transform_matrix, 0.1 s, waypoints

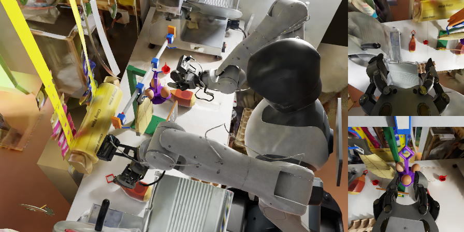R 473 -139 279, 94 2 -33, 1 -100 -2, 39. L 472 334 426, 50 -4 -87, -5 -100 2, 103. Camera 239 700 1335, 14 -53 -84, -97 -26 1
right matrix: 0.334 0.009 0.943 0.473 -0.017 -1.000 0.015 -0.139 0.942 -0.022 -0.334 0.279; gripper: 0.039
left matrix: 0.867 -0.050 0.496 0.472 -0.034 -0.999 -0.043 0.334 0.498 0.021 -0.867 0.426; gripper: 0.103

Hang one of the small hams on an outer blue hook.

right matrix: 0.336 0.016 0.942 0.473 -0.017 -1.000 0.023 -0.138 0.942 -0.023 -0.336 0.280; gripper: 0.040
left matrix: 0.918 -0.046 0.395 0.499 -0.039 -0.999 -0.026 0.328 0.396 0.008 -0.918 0.376; gripper: 0.104
